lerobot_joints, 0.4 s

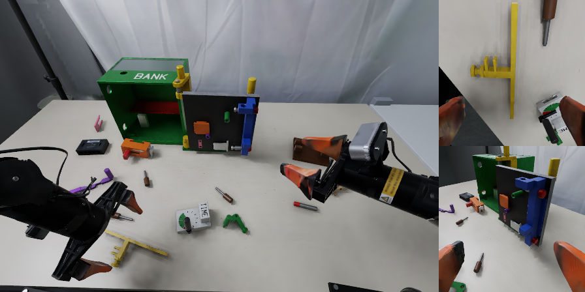R joints -18 74 -13 -75 -64 36, 256 -175 191, 67 70 -24, 72 -70 -3, 99. L joints -12 69 -21 -28 41 -68, 145 187 73, 9 -30 -95, 93 -31 19, 100. Camera -14 -12 481, 72 0 -70, 0 -100 0
{"right_j1.pos": -17.7, "right_j2.pos": 74.2, "right_j3.pos": -12.6, "right_j4.pos": -75.2, "right_j5.pos": -64.1, "right_j6.pos": 35.9, "right_grip.pos": 99, "left_j1.pos": -11.8, "left_j2.pos": 69.5, "left_j3.pos": -21.5, "left_j4.pos": -28.0, "left_j5.pos": 40.7, "left_j6.pos": -67.9, "left_grip.pos": 100}

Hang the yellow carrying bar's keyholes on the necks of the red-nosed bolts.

{"right_j1.pos": -17.7, "right_j2.pos": 74.2, "right_j3.pos": -12.6, "right_j4.pos": -75.2, "right_j5.pos": -64.1, "right_j6.pos": 35.9, "right_grip.pos": 99, "left_j1.pos": -11.8, "left_j2.pos": 69.7, "left_j3.pos": -21.7, "left_j4.pos": -28.1, "left_j5.pos": 41.1, "left_j6.pos": -67.9, "left_grip.pos": 96}
